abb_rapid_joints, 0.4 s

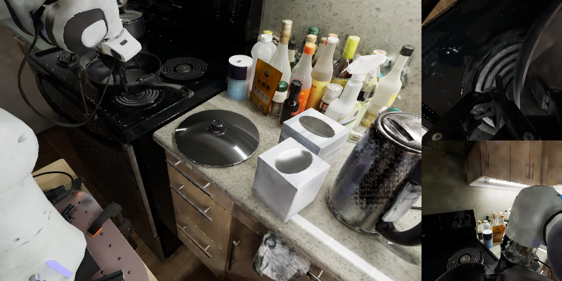R joints 23 1 17 -152 22 168 52, 381 306 103, 14 24 -96, 51 81 28, 40. Camera 73 -393 534, 52 52 -68, 71 -71 0
MoveAbsJ [22.9,0.7,16.8,-151.8,22.2,168.0,52.0], vmax, fine, tool0;
g_MoveTo 40.3;

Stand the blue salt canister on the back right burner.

MoveAbsJ [19.0,-6.9,15.1,-147.9,16.3,153.8,55.1], vmax, fine, tool0;
g_MoveTo 39.8;
